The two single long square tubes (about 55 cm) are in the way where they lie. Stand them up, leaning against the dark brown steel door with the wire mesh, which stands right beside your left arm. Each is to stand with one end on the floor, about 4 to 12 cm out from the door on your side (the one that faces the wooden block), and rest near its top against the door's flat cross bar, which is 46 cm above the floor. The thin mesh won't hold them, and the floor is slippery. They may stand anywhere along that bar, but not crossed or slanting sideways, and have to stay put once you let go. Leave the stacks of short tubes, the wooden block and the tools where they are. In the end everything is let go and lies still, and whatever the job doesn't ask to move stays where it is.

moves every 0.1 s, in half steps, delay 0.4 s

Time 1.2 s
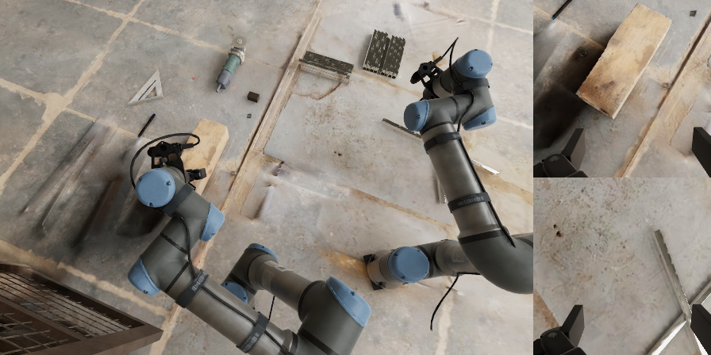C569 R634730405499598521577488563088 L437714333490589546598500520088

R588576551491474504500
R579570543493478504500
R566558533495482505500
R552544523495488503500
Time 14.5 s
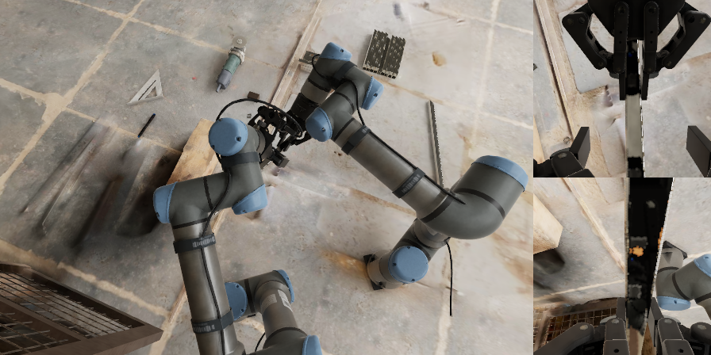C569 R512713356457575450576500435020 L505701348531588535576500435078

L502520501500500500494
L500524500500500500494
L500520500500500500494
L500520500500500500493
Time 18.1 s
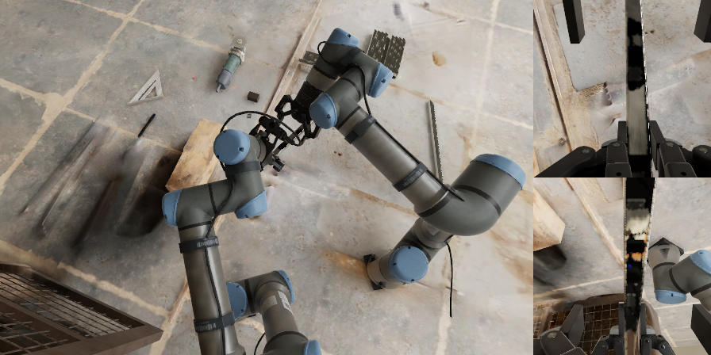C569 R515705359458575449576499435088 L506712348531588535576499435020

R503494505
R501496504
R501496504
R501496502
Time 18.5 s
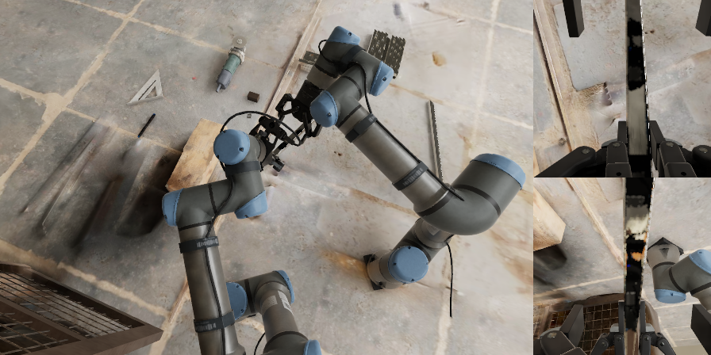C569 R516704360457575449576499435088 L506712348531588535576499435020

R503496503
R503496503
R503496505
R503496505
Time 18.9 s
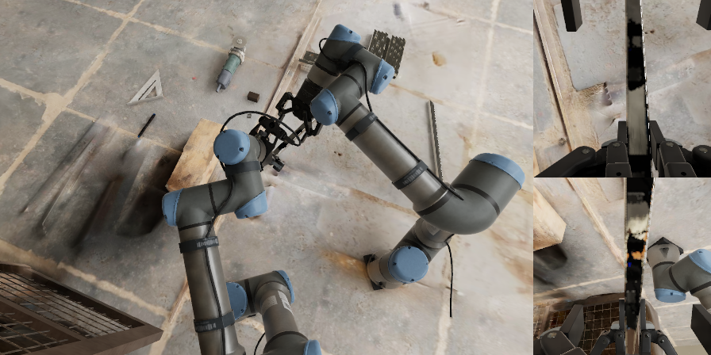C569 R516703360457575449576499435088 L506712348531588535576499435020

hold
hold
hold
hold
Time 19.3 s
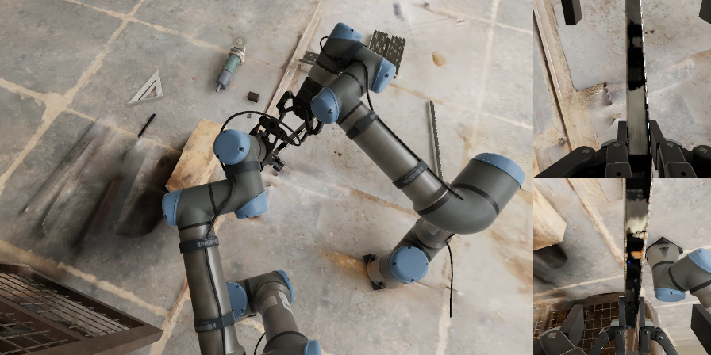C569 R516702360457575449576499435088 L506712348531588535576499435020

L486504506499498502490
L443512526497494510490
L377522549494488521490
L306532565490484535490
L242540564484480543490
L186546546477478547490
L285532521481484530490
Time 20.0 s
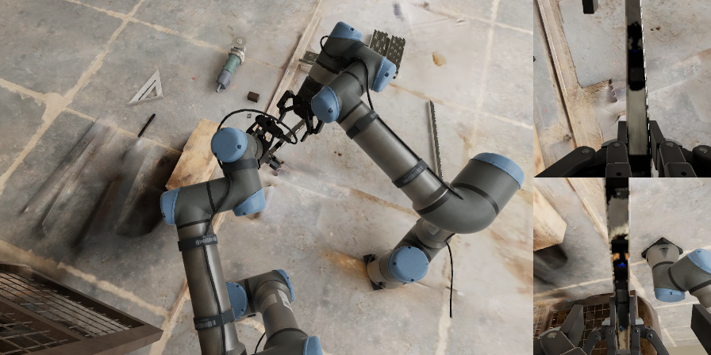C569 R517702361458575450576499435088 L500714351527590535578502437020

L260534496477484531490
L209538463466482534490
L240532465471482531490
L244530429463484527490
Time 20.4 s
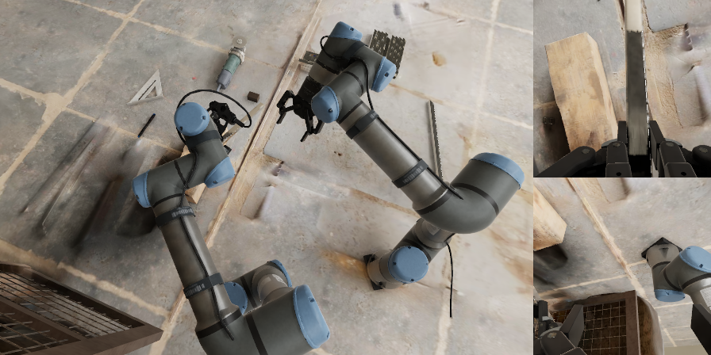C569 R517702361458575450576499435088 L454721361499596527582516446020

L212534385455482527490
L244530392461484522490
L267528365458484515490
L262526326451482511490
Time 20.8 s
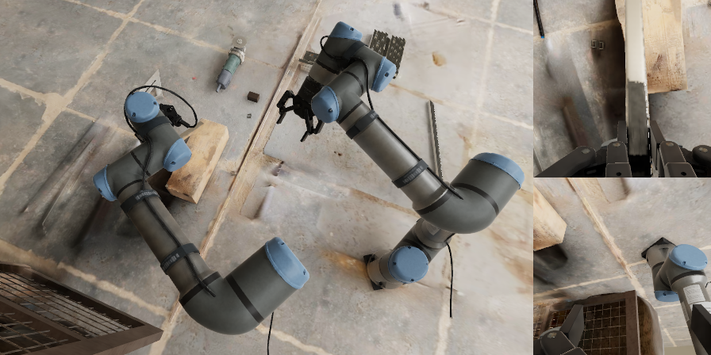C569 R517702361458575450576499435088 L409727356479597508584523451020

L288524342458482509490
L327520336462484504490
L333520315458484501490
L353516333461486500490
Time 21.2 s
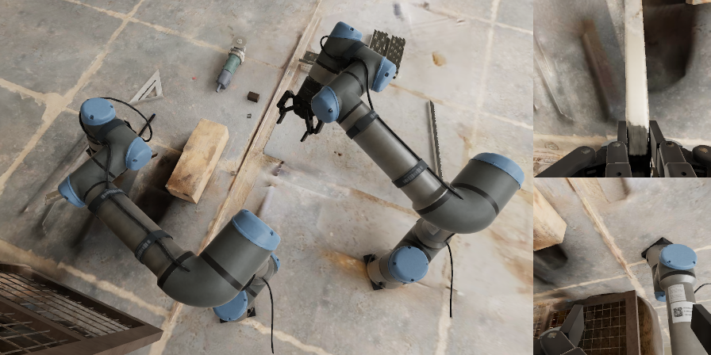C569 R517702361458575450576499435088 L363732335467592480586521453020

L392514350468488497490
L409512357471490494490
L398514329466486495490
L443508397479492494490
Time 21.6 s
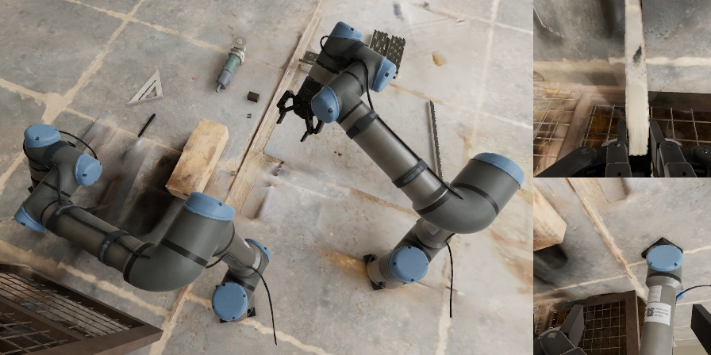C569 R517702361458575450576499435088 L326736301468581452590512459020

L477504454490496497490
L495500488
hold
hold
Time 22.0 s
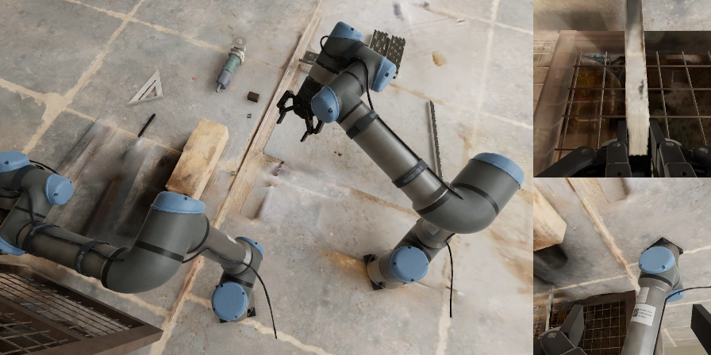C569 R517702361458575450576499435088 L310738275474572436593502464020

hold
R503504505502500501500
R511516522505498504500
R522536548512498508500
R537556577518498509500
R553574600525498509500
R575588620530496510500
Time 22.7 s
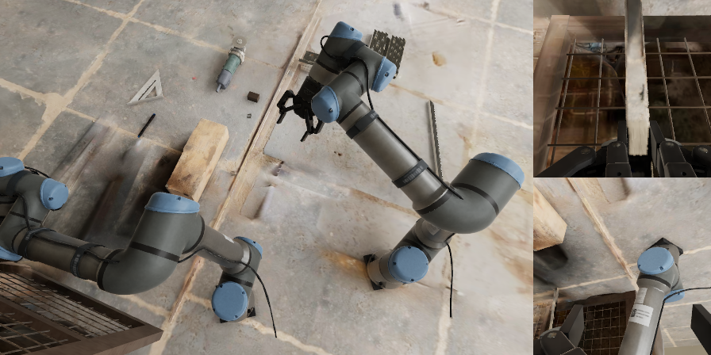C569 R517702362457575450576500435088 L308738272475570433594500465020

R596604632535494510500
R619616641539492509500
R643624643542492505500
R666632641547492503500
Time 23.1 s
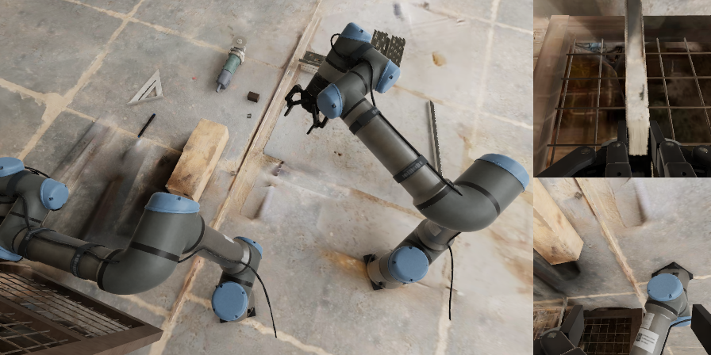C569 R524712376454579459577512437088 L308738272475570433594500465020

R691638634548492499500
R712640619550490493500
R730640599547490488500
R744636578546490484500
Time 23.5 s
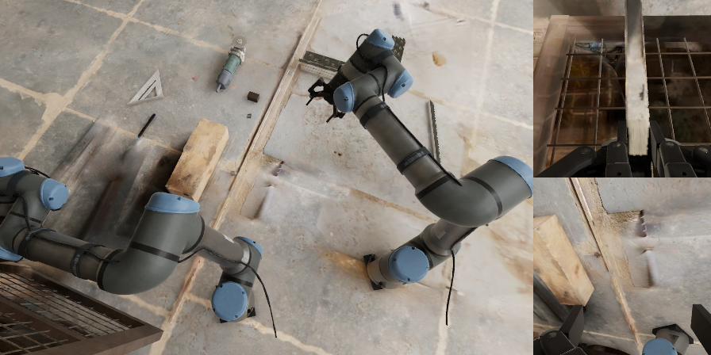C569 R547733402451584478578531447088 L308738272475570433594500465020

R753634553543490479500
R758626526542490474500
R754618497537490471500
R748608475533490470500
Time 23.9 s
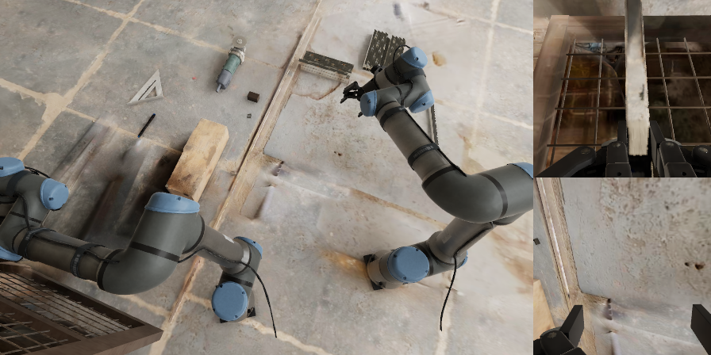C569 R586759423456590502583542463088 L308738272475570433594500465020

R733598454527490468500
R717588435524492467500
R695576423518494466500
R672566417513494468500
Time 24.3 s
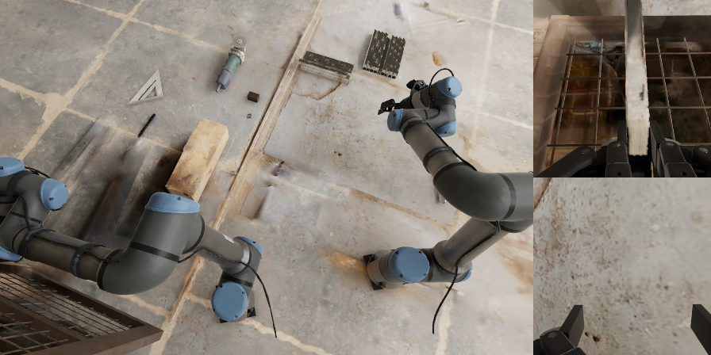C569 R633781427470592524591535479088 L308738272475570433594500465020

R648554416510494472500
R621544421507496475500
R593532432506498479500
R567524446502498484500
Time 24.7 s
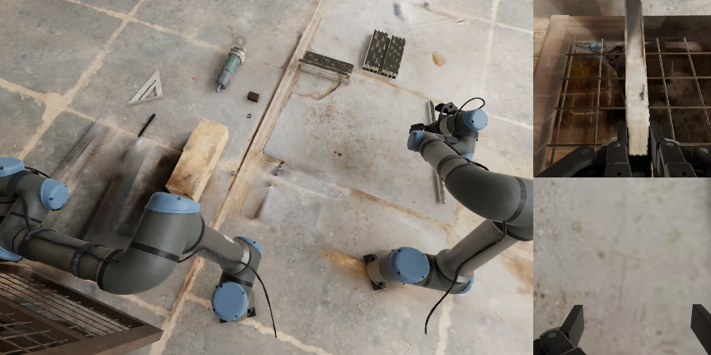C569 R672796416488592536598517488088 L308738272475570433594500465020

R541514466500498492500
R517508484
R503502497
hold
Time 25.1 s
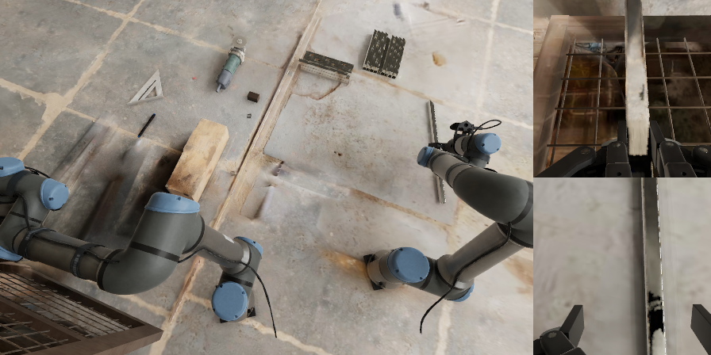C569 R694804403501591540600503491088 L308738272475570433594500465020

hold
hold
R499506502502500499500 L499506496
R499512504504500499500 L496510491
